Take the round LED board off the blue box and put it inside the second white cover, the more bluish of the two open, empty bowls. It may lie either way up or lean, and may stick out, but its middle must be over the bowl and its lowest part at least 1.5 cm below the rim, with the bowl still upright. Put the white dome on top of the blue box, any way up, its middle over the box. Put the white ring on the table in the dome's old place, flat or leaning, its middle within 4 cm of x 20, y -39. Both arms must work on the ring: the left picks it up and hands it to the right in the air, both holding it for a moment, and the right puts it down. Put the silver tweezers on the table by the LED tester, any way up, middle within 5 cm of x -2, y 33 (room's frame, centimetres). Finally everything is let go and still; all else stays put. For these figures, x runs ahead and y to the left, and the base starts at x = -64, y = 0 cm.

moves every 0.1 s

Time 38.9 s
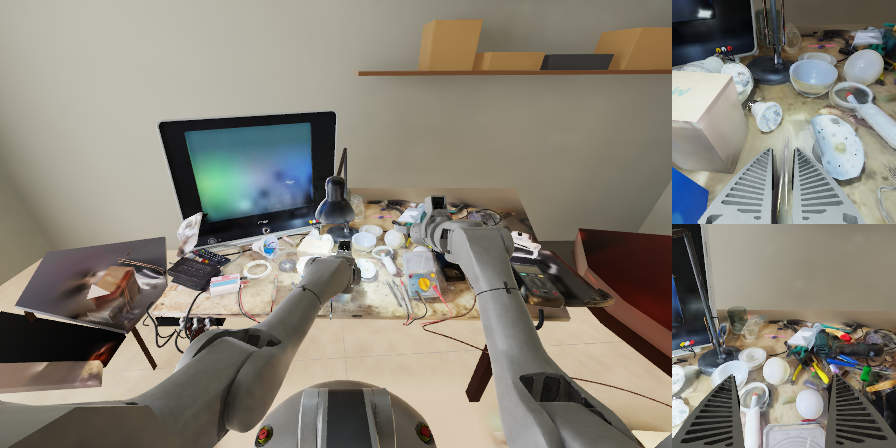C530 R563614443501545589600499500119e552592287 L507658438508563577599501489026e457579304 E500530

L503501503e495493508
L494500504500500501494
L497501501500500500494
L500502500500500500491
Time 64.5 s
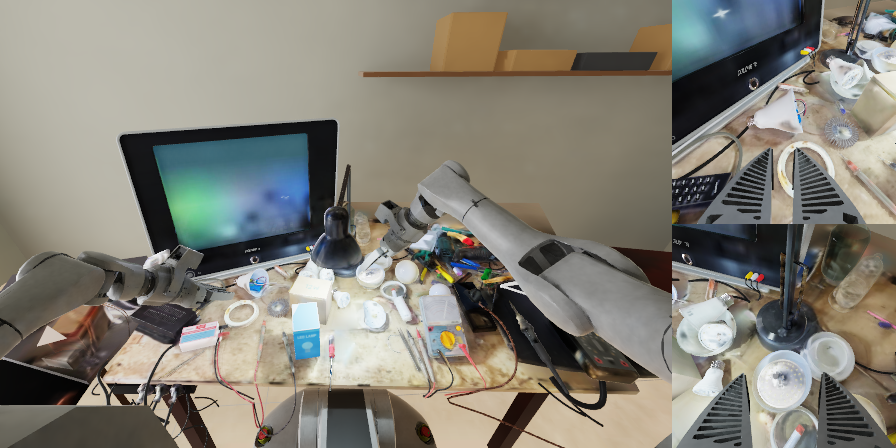C530 R531636423467587538576500565093e572568312 L423643395534571561587499451027e388560261 E500530

R550490483498492497487
R559493483498491496495
R560493483498491496500
R561495483498491497500
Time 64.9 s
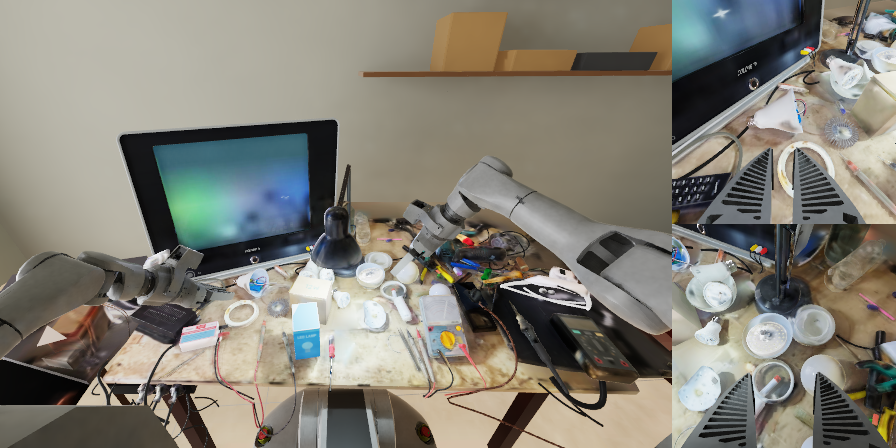C530 R551634414467589530567500575079e591564310 L423643395534571561587499451027e388560261 E500530

R560498482498490497500
R558502482498491496500
R557504483498491496500
R548505485498493497500e525484491
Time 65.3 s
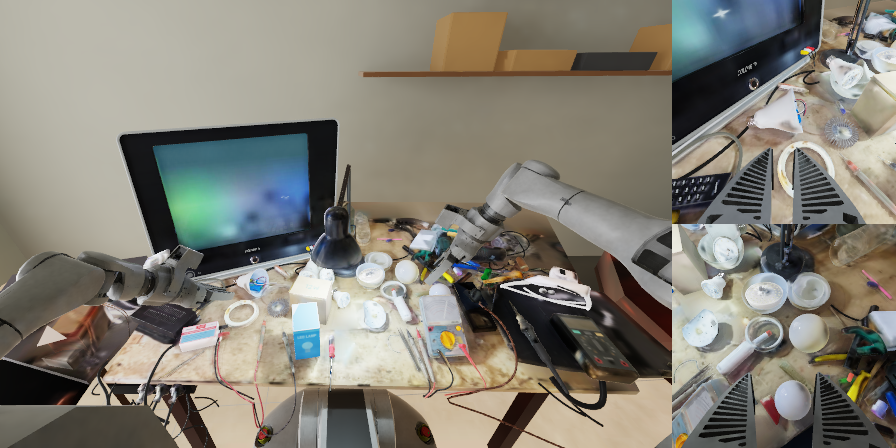C530 R573635407467592521555500584080e603560306 L423643395534571561587499451027e388560261 E500530

R541504489499494498500e521484493
R528504499501497499500
R514514500500498499500
R502518500
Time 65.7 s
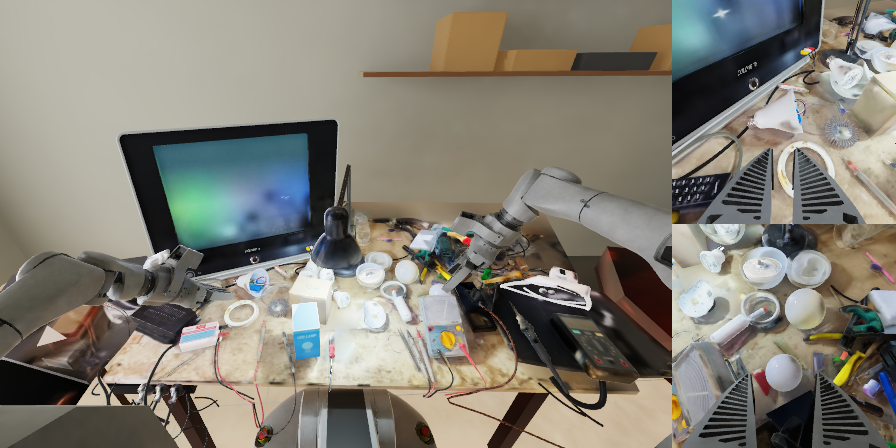C530 R585640404468593518549500587080e608557304 L423643395534571561587499451027e388560261 E500530

R497516501
R497510501e500499500
R499506499e503498499
R502496504
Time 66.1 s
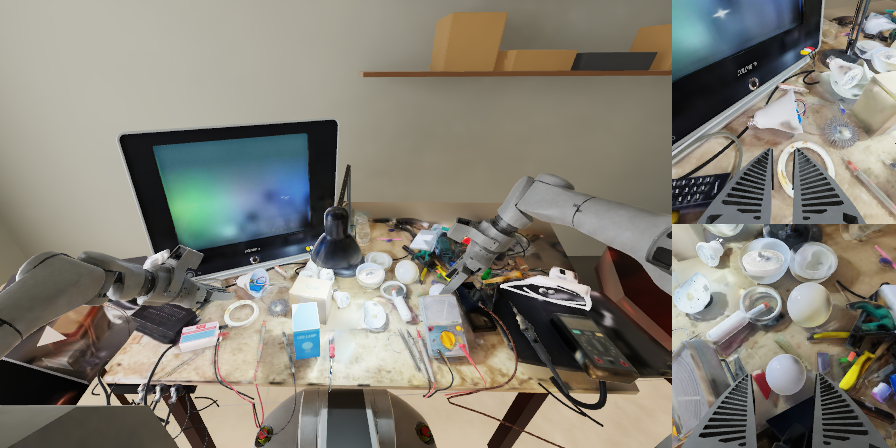C530 R584644404468593517548500587080e606557305 L423643395534571561587499451027e389560261 E500530

R501498502
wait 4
R498507502499503502500 L501512502
R496515504497505503500 L501523503
R492521504497503503500 L501527504
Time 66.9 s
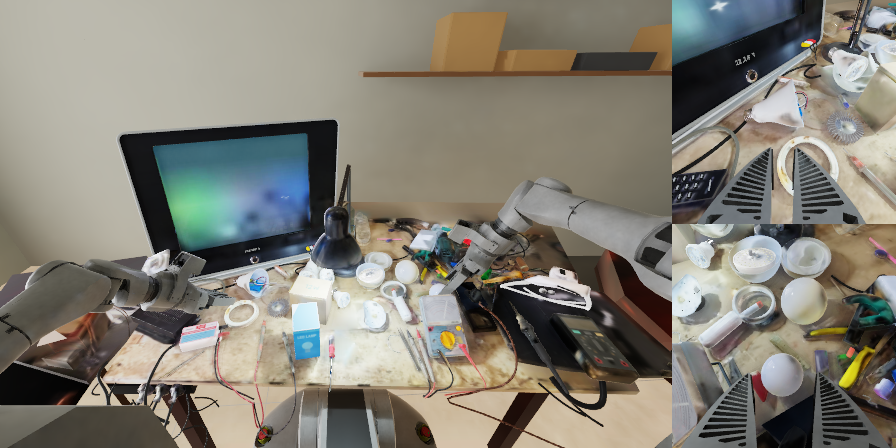C530 R584648405467593517553503585080e603558307 L423650395534572561587499452027e390562262 E500530

R489523503498501502500 L500527505501501500500
R491519501 L501521504
R493514501 L501514503
R497509500500500499490 L502507501
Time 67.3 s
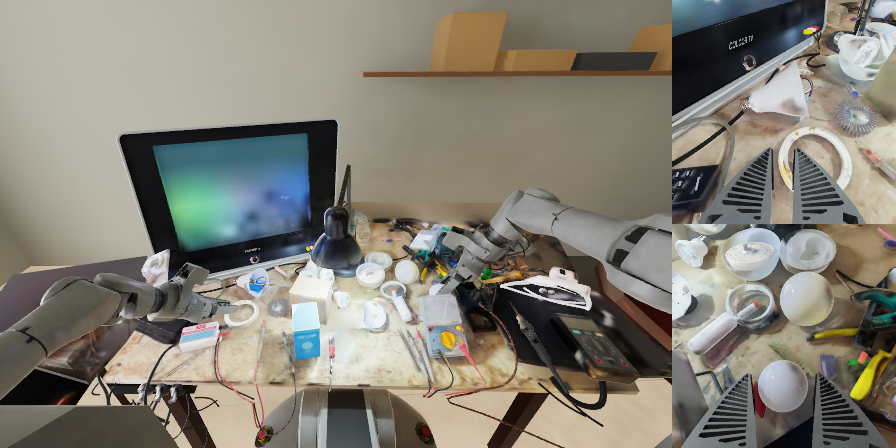C530 R581653407465592517553505584077e597560310 L423657396534571561587500451027e392565264 E500530

R499504499500500499490e502498500 L502502500
R501504496499500500495
R502499500
hold
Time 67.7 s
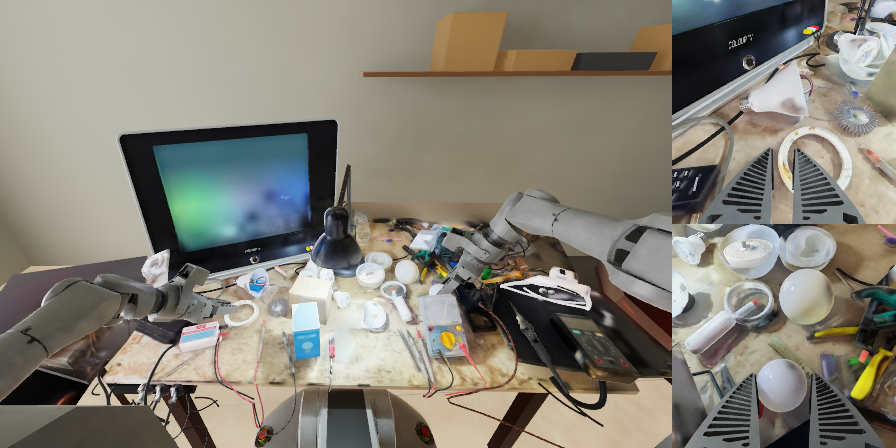C530 R581654406466592517554505584069e598559310 L423658396535571561587500451027e392565264 E500530

R498501499
R500501499500500500488 L501500500500500500474
R500501499500500500488 L500500500500500500473
R501501499500500500494 L500500500500500500490
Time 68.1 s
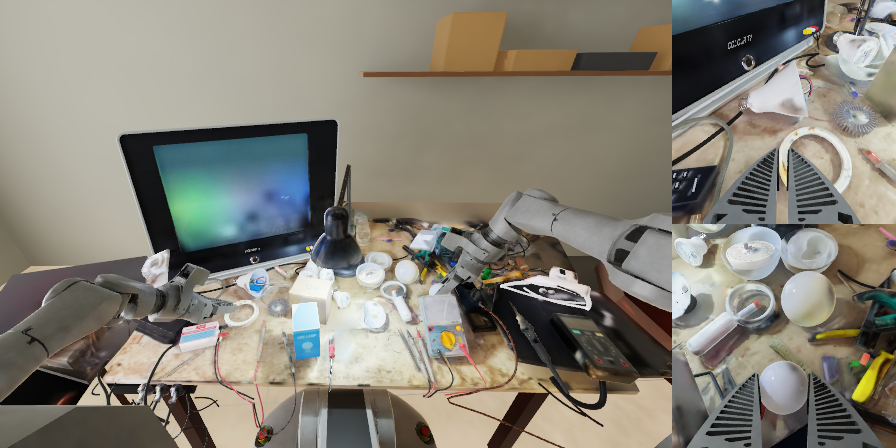C530 R581654406466592517553505585063e598559310 L423658396535571561587500451011e392565264 E500530

R501501499499500500494 L500500500500500500490
R501501499499500500495 L500500500500500500490
R499501500500500499505
R499501499
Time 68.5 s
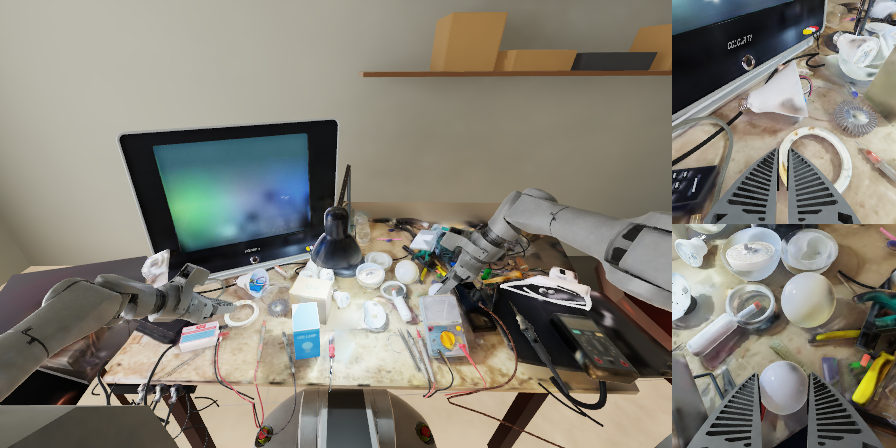C530 R580654406466592516553505585063e597559310 L423658396535571561587500451011e392565264 E500530

R502501498
R502501499
hold
hold
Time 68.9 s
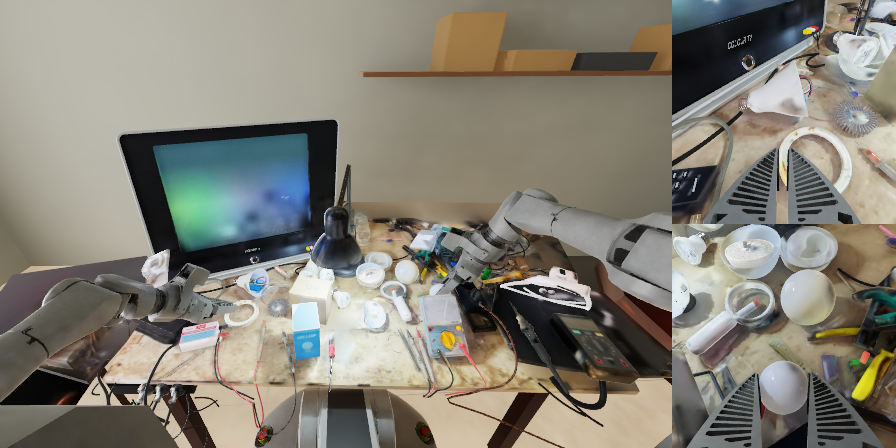C530 R581654406466593516554505584063e598559310 L423658396535571561587500451011e392565264 E500530

hold
hold
hold
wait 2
R503489499 L500490500
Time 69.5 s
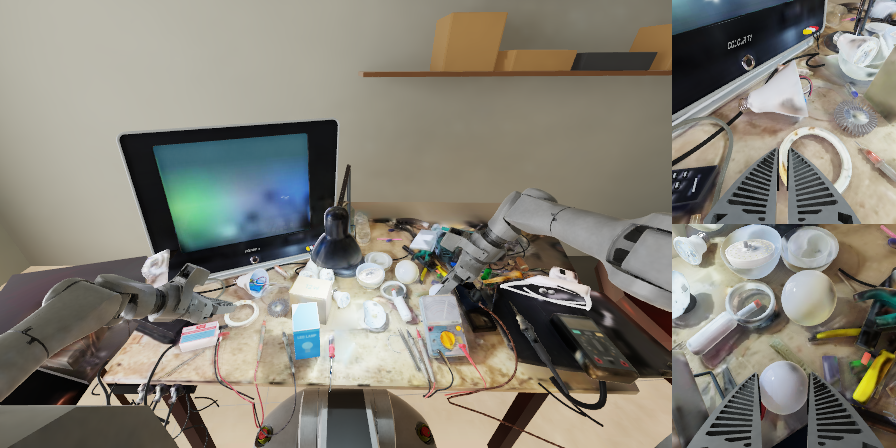C530 R581654406466593516553505584063e599559309 L423657396535571561587500451011e392565264 E500530

R505478498 L500479500
R507466498 L500466496501498500490
R507456500502501502500 L502459491502497501490
R503448501505504504500 L508468477504494502490
